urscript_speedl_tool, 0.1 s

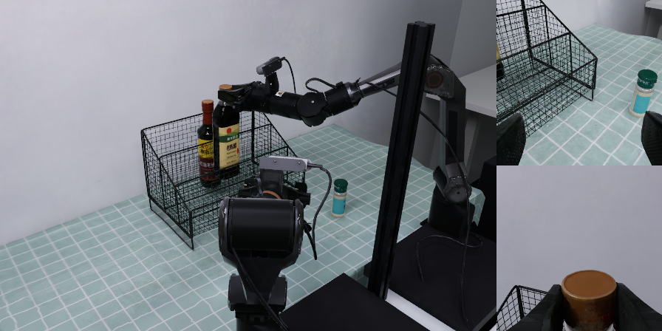R -51 402 1115, -86 0 50, 50 0 86, 32. L 64 532 890, 20 27 94, 98 -2 -20, 74. Camera 735, 0 48 88, 100 0 0

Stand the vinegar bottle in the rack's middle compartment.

speedl(in_tool([-0.108, 0.005, -0.005, 0.00, 0.00, 0.00]), a=5) # right
rq_move(255) # right
speedl(in_tool([0.000, 0.000, 0.000, 0.03, 0.01, -0.02]), a=5) # left
rq_move(66) # left
